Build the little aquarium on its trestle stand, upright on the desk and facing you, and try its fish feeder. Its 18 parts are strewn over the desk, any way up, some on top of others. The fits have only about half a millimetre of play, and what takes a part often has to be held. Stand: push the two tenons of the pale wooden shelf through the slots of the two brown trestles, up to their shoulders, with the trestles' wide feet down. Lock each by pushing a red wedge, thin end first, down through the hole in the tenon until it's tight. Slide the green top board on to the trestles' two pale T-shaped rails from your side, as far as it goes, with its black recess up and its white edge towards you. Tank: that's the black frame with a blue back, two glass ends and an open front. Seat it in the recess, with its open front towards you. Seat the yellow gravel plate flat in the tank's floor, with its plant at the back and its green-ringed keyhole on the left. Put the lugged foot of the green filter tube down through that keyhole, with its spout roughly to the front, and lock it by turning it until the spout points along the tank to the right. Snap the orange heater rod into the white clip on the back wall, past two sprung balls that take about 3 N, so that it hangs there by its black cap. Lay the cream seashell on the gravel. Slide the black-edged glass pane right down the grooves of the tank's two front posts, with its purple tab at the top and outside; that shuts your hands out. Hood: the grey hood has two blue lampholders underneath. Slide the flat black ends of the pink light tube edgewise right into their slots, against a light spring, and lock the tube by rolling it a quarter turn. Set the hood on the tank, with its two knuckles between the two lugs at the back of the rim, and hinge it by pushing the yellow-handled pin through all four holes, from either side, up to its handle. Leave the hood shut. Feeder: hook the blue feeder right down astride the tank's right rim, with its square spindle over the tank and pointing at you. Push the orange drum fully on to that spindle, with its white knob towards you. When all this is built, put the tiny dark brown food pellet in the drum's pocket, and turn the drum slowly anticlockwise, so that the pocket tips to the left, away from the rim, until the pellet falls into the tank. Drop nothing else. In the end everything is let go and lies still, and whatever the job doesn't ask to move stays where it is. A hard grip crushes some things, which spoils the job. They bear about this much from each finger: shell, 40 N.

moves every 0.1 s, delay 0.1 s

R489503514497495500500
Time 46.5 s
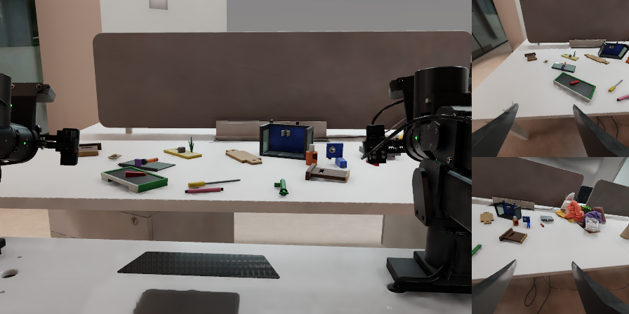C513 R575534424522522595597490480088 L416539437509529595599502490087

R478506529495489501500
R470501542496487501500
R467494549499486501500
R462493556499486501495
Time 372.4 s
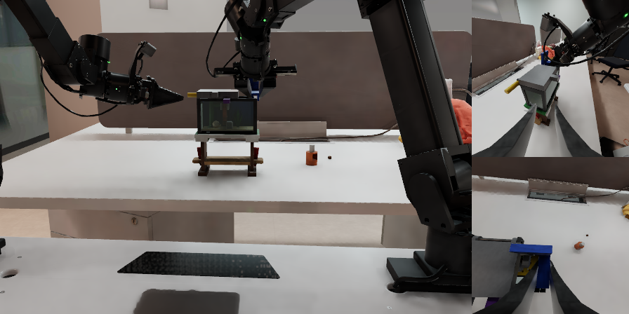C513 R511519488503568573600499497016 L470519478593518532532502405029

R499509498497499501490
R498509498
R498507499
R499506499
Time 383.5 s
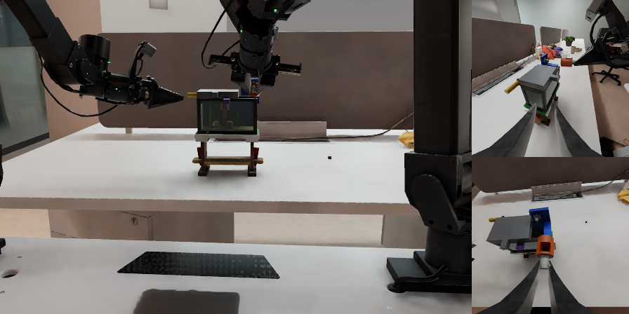C513 R508517468502558581600505495013 L470519478593518532532502405029

R491491518511495489490
R495485516509499496490
R497482515507501501490
R499480512507502503490
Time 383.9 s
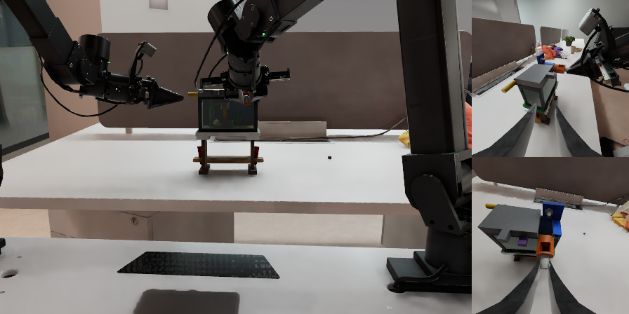C513 R505520472505555584600492500013 L470519478593518532532502405029

R500479511506502504490
R500480509506501504490
R500480507506501504490
R499480506506501504490
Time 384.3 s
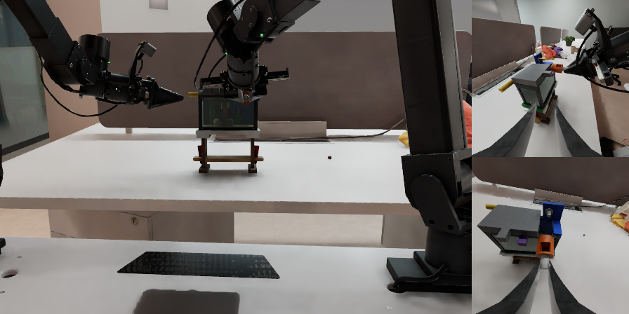C513 R505519473505554584600491499013 L470519478593518532532502405029

R499481506506501504490
R499481506506501504490
R499482505505501504490
R500486503504501502490
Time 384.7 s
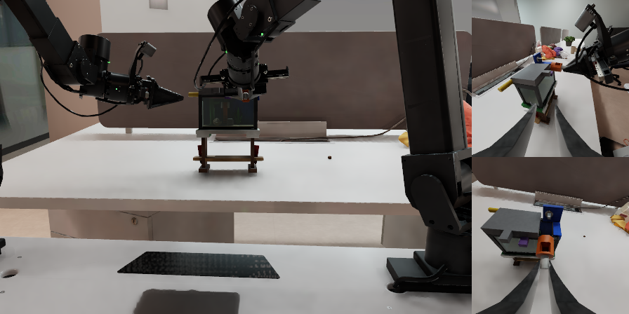C513 R505518474505552585600493499013 L470519478593518532532502405029

R500492501
R500498500
hold
hold
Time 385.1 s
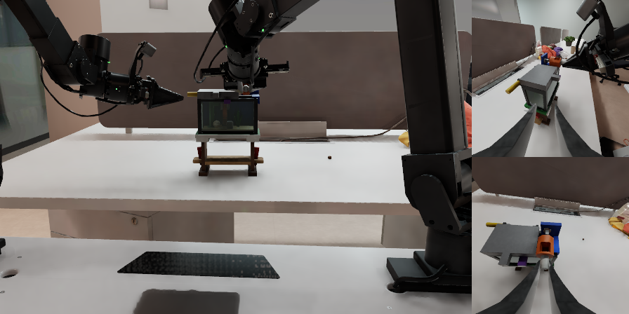C513 R505515475505549587600495497013 L470519478593518532532502405029

hold
hold
hold
hold
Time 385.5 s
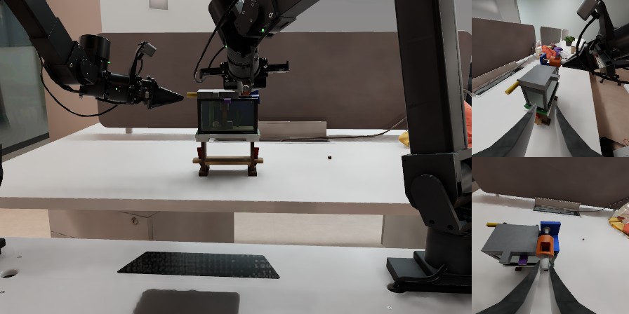C513 R505515475505549587600495497013 L470519478593518532532502405029

hold
hold
hold
hold
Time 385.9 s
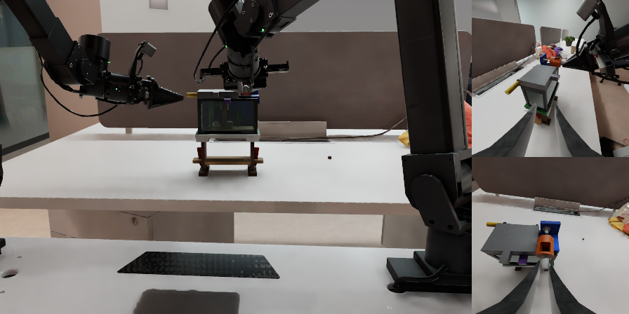C513 R505515475505549587600495497013 L470519478593518532532502405029

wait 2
R501500501
R502500503500499500490
R501500504500498501490
R500499504500498501490
R500499504500498501490
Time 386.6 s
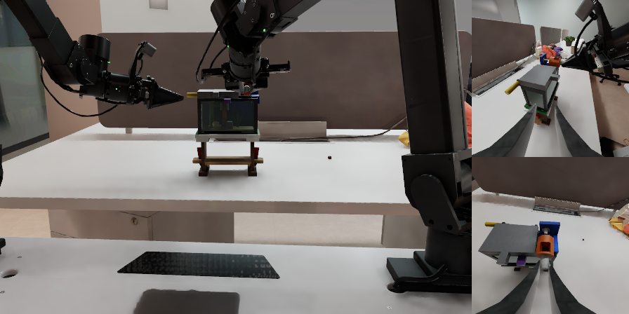C513 R506515476504550587600494499013 L470519478593518532532502405029

R500499504500497501490
R500498503
R499498501
R498499500
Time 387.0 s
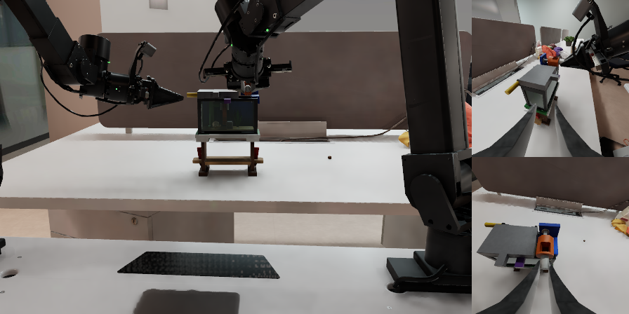C513 R506515477502550586600495501013 L470519478593518532532502405029

hold
hold
hold
hold
hold
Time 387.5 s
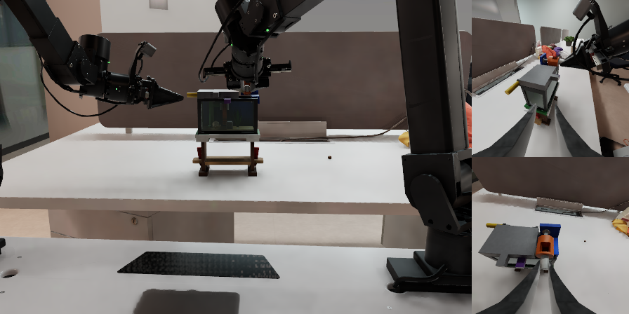C513 R506515477501550587600495501013 L470519478593518532532502405029

R500500502
R500500503
R500500504
R500500505
R499501505
R499502505
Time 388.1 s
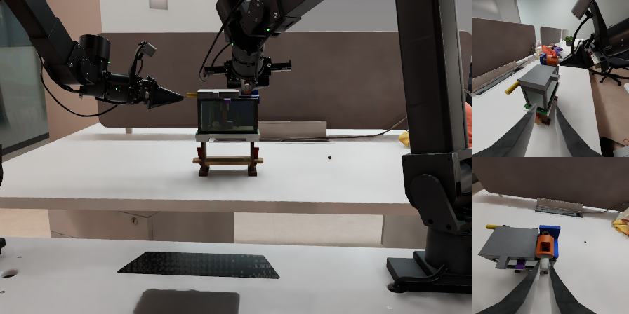C513 R506514478501550587600496501013 L470519478593518532532502405029

R499501504
R500501503
hold
hold
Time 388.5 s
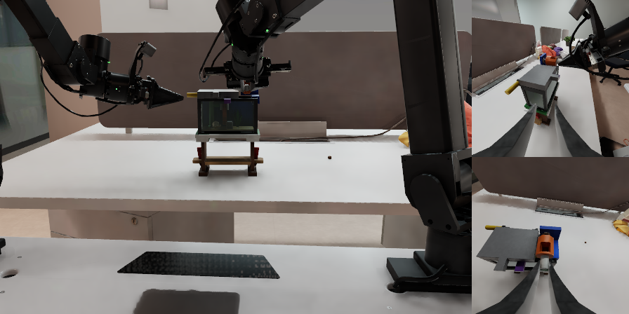C513 R506515478501550587600495501013 L470519478593518532532502405029

hold
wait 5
R500500501
R500500503
R500500504
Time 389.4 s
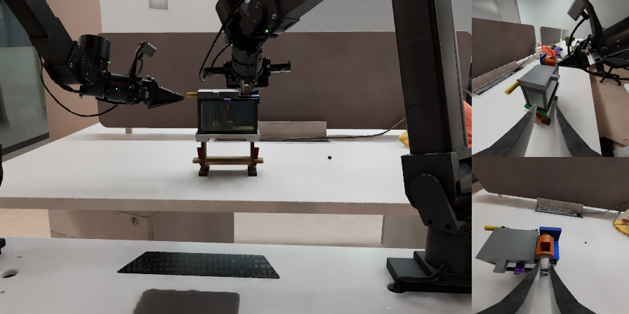C513 R506515479501550587600495501013 L470519478593518532532502405029

R500500504
R500500503
R500500503
R499501502
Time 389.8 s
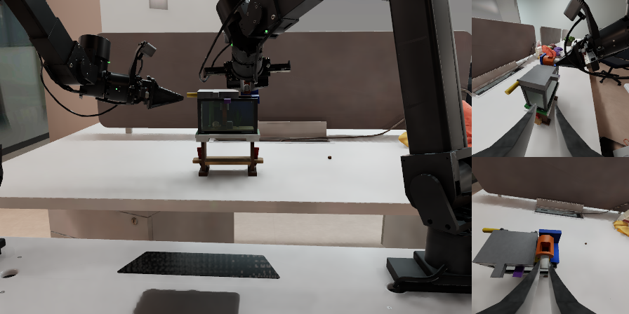C513 R506515481501550587600496501013 L470519478593518532532502405029

hold
hold
hold
R500501500499500500514
R500501500499500500510
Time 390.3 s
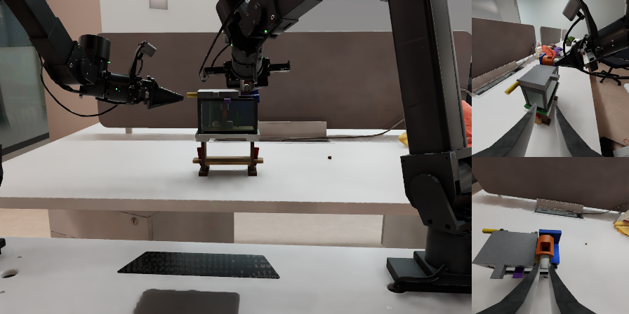C513 R506514481501550587600496501014 L470519478593518532532502405029

R500501500500500500507
hold
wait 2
R500496491500499500500
R499492484500498500500
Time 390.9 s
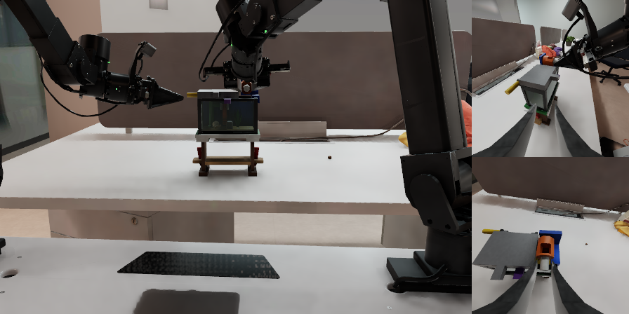C513 R506515481501550587600495501022 L470519478593518532532502405029

R497494477501497501500
R494500473502496501500
R488524472503496502500
R483541473505497503500
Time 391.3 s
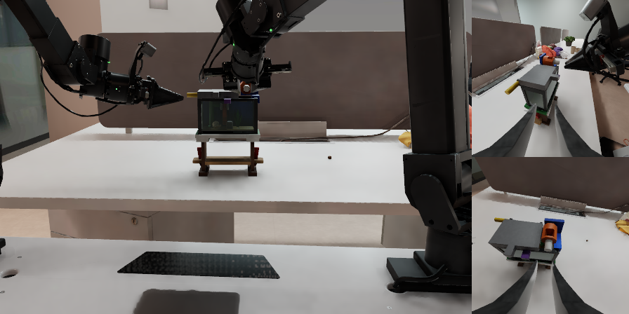C513 R504518471496549587600496507022 L470519478593518532532502405029

R481549481505499504500
R481546490506501505500
R485534508506504504500
R490525521505506504500
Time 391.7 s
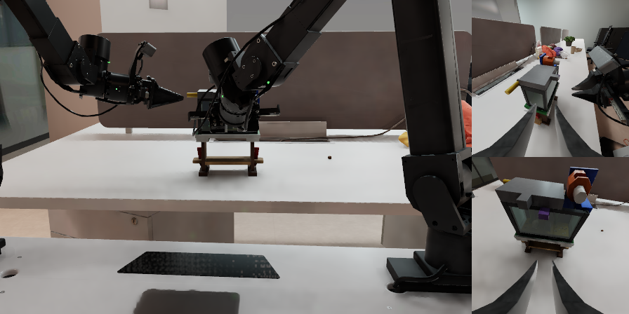C513 R497538465493546588600497509022 L470519478593518532532502405029

R495510525504506503500
R499501522503505502500
R501496516502504501500
R502497511501503501500
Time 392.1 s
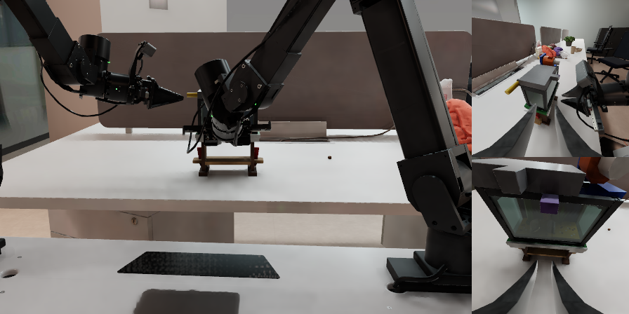C513 R495541473497543590600500504022 L470519478593518532532502405029

R502499507
R502500505
R501500502
hold
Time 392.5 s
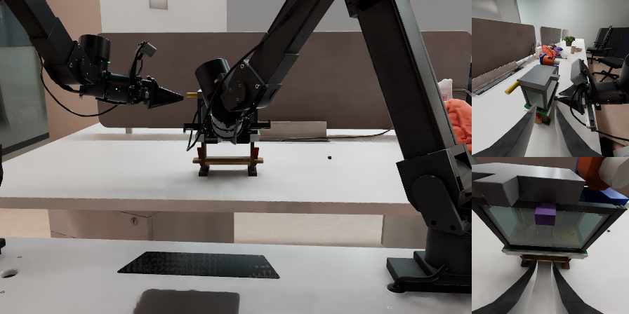C513 R495540475498543590600500502022 L470519478593518532532502405029

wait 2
R500500503
R500500505
R501500506
R501500506
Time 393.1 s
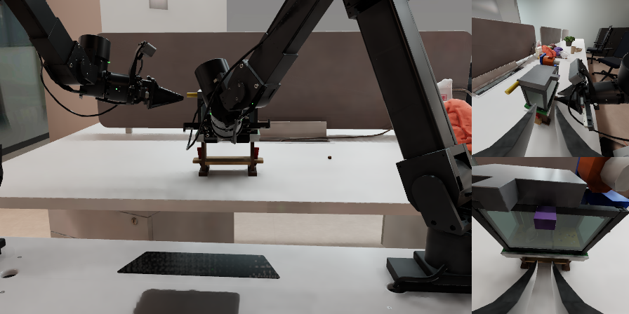C513 R496540476499543590600500502022 L470519478593518532532502405029

R499501505
R499501503
R499501503
R499501503
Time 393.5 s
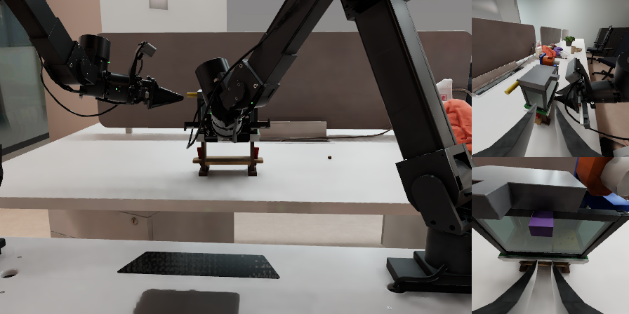C513 R496540477499543590600500501022 L470519478593518532532502405029

R499502503
R499502503
R499502503
R499502502
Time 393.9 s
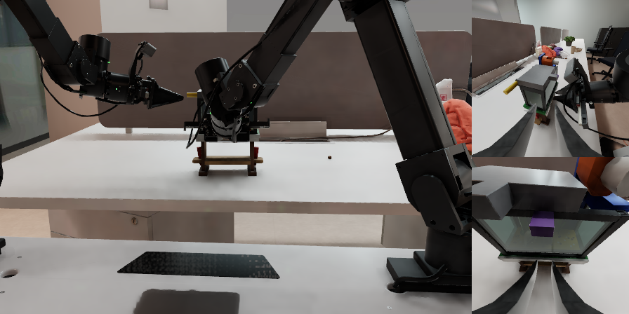C513 R495540478499543590600500501022 L470519478593518532532502405029

R499502501
R499502501
hold
hold
hold
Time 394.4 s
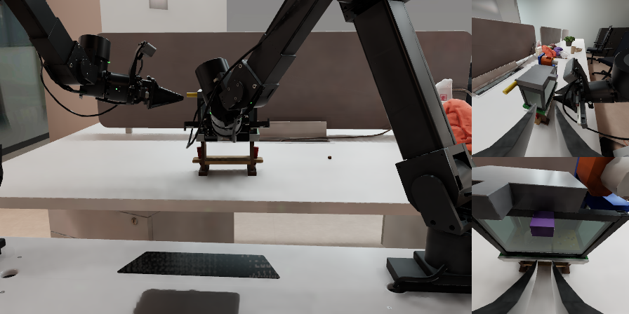C513 R495540479499542591600500501022 L470519478593518532532502405029

hold
R500500491
R500500483500498500500
R507500475500498500500
R510493473502498501500
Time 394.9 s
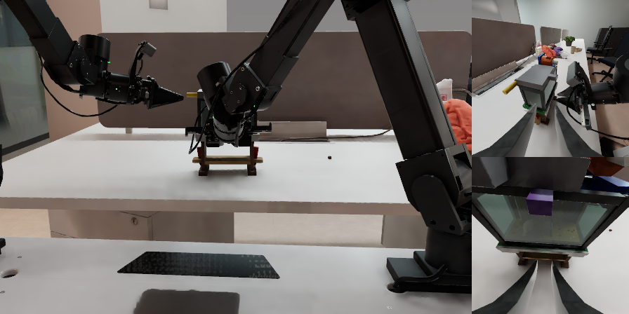C513 R497543473497545589600499504022 L470519478593518532532502405029

R525494465503499501500
R537498457
R552502471499505501500
R561503490496510501500
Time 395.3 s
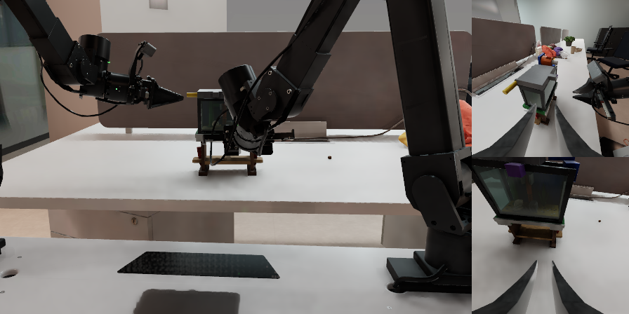C513 R509544459495546589600499506022 L470519478593518532532502405029

R567507511492515500500
R565512521489517500500
R561513530488517501505
R558513535488517502505
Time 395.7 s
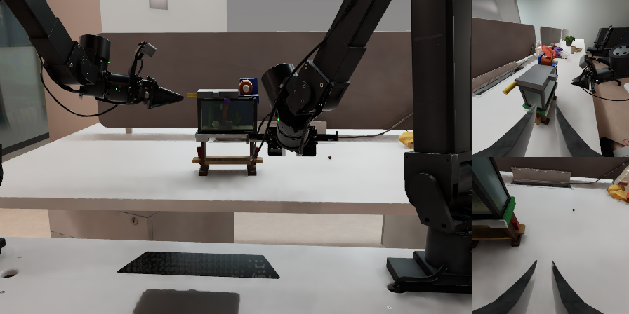C513 R534548468513557581599500485023 L470519478593518532532502405029

R553513540488516503500
R550512543489515503500
R540511549492513503500
R532509554494511502500
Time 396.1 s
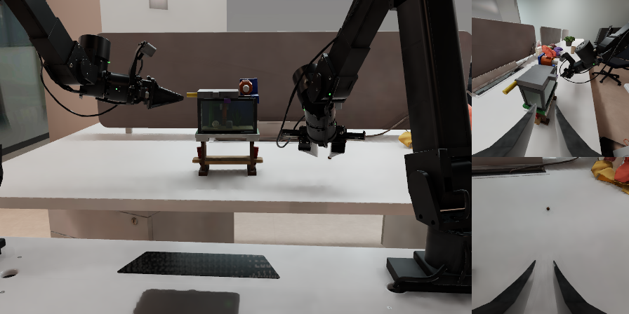C513 R552552484523567571595501468026 L470519478593518532532502405029

R518505554496507501500
R509503551498505500500
R505502542499504499500
R504502535499503499500
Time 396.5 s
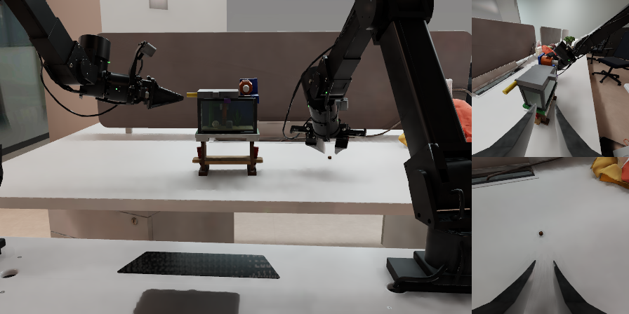C513 R559556508527570565592501460026 L470519478593518532532502405029

R504501524
R504501517
R503501509500502499500
R503501505
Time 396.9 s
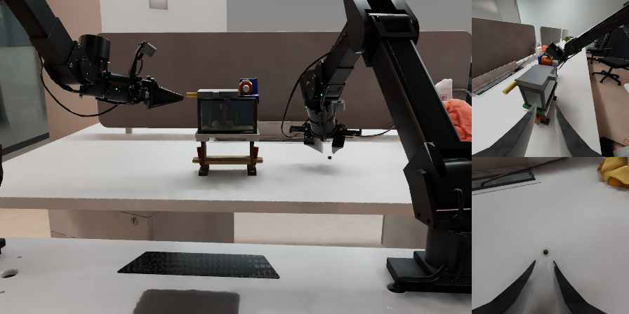C513 R560558516528571564591501459026 L470519478593518532532502405029

R502500503
R501498502
R501496501
R501495501
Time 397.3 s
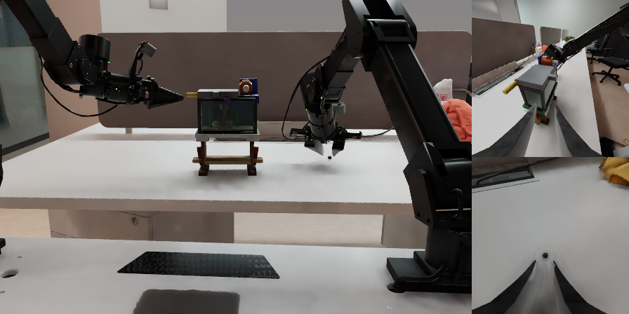C513 R560559516528571564591501459026 L470519478593518532532502405029

R501495500
R500496500
R500496500
R501496500
R501496500
R500496500
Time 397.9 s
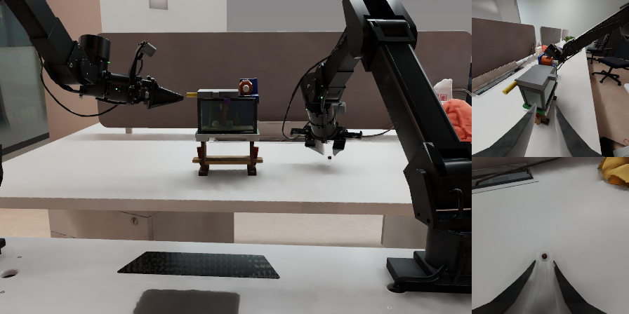C513 R561559517529571564591500458026 L470519478593518532532502405029

R500497500
R500497500
R500498500
R500498500
hold
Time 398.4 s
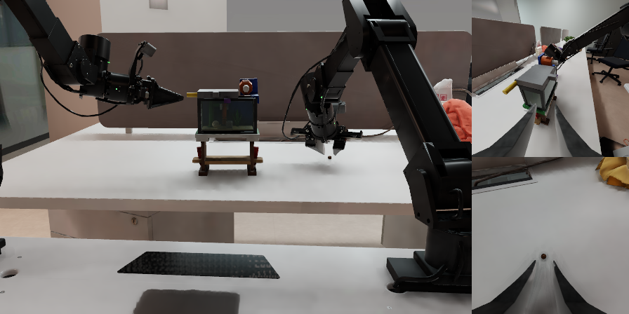C513 R561559516530571564591500457026 L470519478593518532532502405029

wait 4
R500503502
R499506503
R500507505
R501510506
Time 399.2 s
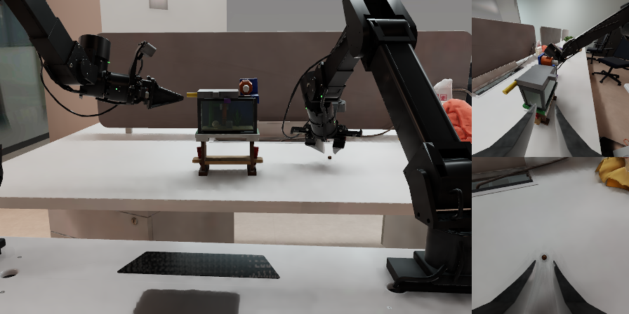C513 R561558517530570565590501457026 L470519478593518532532502405029

R502511506
R502510505
R501509504
R502507503
